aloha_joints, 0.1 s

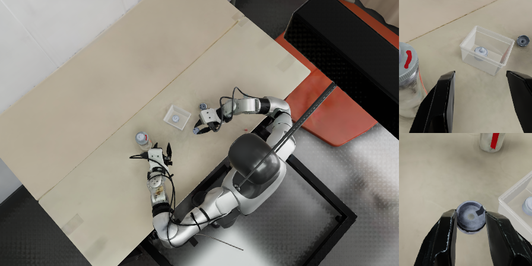R joints -43 -47 24 -30 50 57 26, 266 -2 113, 27 78 -56, 94 -34 -1, 23. L joints -38 100 -56 -22 -88 -6 -18, 303 142 134, 65 -66 -38, -67 -73 13, 41. Camera -24 255 1392, 21 -19 -96, -67 -74 0
[-0.666, 1.750, -0.983, -0.386, -1.536, -0.101, -0.316, 0.48, -0.742, -0.818, 0.427, -0.530, 0.875, 1.002, 0.447, 0.26]

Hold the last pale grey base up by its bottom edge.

[-0.580, 1.615, -1.033, -0.298, -1.407, -0.332, -0.429, 0.50, -0.743, -0.812, 0.434, -0.526, 0.871, 0.998, 0.451, 0.00]
